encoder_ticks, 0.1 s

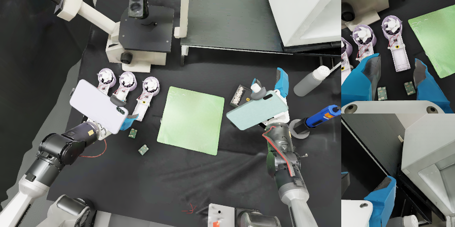R joints 1 69 -30 -3 -19 85, 440 -302 191, 97 -5 -24, 17 -58 80, 67. L joints -17 61 -47 -6 37 151, 325 141 115, 60 -34 -73, -51 -86 -2, 47. Camera 58 -14 881, 33 2 -94, 7 -100 0
2055,2836,1701,2010,1831,3012,67,1858,2740,1517,1982,2474,3770,47

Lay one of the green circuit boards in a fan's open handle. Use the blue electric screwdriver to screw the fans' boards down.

2064,2799,1694,2046,1895,2879,66,1777,2760,1481,2031,2569,3708,46
